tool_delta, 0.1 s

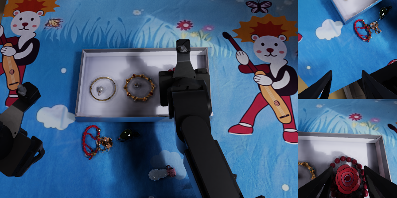R 38 649 362, -3 66 75, 100 -1 5, 54. L -252 562 173, 14 97 22, 84 0 -54, 52. Camera 681, -5 90 43, 100 5 0

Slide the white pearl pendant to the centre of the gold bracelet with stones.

R528477479512499490495 L500500500500500500500
